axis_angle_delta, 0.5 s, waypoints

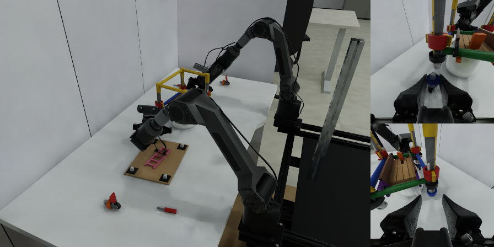R 405 -182 71, 42 79 -44, 88 -48 -1, 47. L 446 44 40, 26 -90 -34, -96 -27 -2, 27. Camera -31 842 643, 34 -77 -55, -91 -41 0

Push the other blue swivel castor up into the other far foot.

right position: 0.0 0.0 0.0; gripper: 4.8
left position: -0.2 -1.9 -0.3; rotation: -0.83 0.49 0.28 0.9; gripper: 1.7
